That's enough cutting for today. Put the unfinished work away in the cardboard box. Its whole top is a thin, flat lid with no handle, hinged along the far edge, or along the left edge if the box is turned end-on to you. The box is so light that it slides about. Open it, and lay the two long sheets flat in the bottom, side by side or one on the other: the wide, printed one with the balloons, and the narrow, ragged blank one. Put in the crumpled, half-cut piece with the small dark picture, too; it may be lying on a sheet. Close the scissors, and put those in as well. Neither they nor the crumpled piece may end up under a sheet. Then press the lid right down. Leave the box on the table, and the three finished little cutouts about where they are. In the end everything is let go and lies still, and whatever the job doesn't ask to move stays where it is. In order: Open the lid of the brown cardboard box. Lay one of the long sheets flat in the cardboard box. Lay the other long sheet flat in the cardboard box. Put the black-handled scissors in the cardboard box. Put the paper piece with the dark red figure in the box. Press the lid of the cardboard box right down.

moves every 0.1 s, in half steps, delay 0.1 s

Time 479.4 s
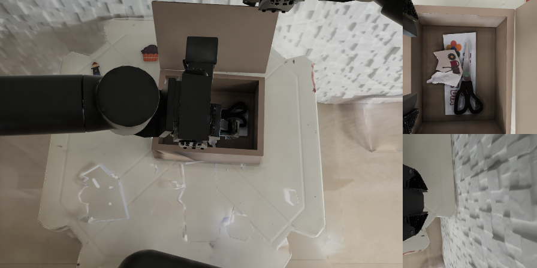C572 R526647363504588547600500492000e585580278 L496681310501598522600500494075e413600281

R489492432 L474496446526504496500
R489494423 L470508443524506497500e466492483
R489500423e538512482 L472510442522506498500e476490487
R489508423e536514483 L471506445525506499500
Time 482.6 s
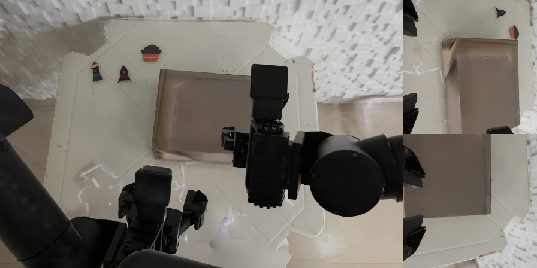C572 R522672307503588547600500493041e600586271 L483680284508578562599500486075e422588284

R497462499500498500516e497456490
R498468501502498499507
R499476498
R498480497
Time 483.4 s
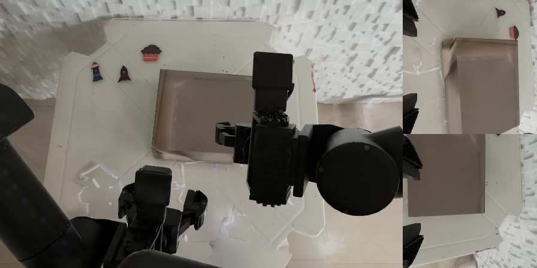C572 R521663306503588547600500493059e599576269 L483680284508578562599500486075e422588284

R499490498
R499494498
hold
hold
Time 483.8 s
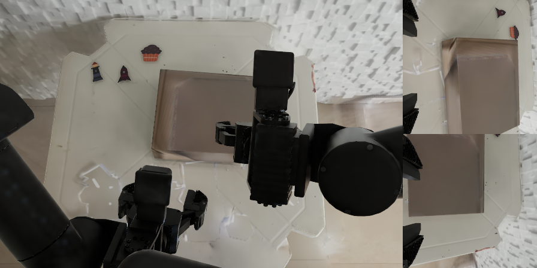C572 R521661306503588547600500493059e600575268 L483680284508578562599500486075e422588284

hold
hold
hold
hold
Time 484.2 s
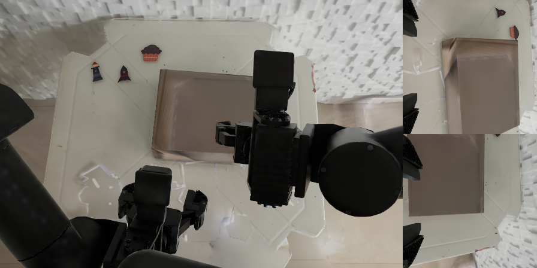C572 R521661306503588547600500493059e600575268 L483680284508578562599500486075e422588284

hold
hold
hold
hold
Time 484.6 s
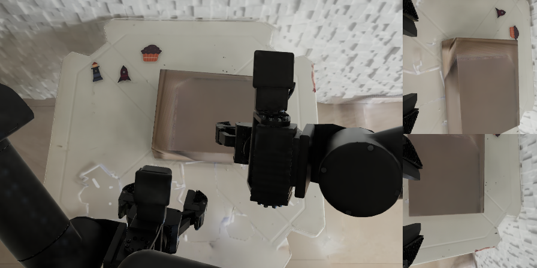C572 R521661306503588547600500493059e600575268 L483680284508578562599500486075e422588284

hold
hold
hold
hold
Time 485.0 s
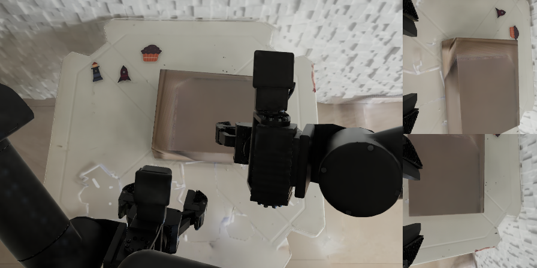C572 R521661306503588547600500493059e600575268 L483680284508578562599500486075e422588284

done
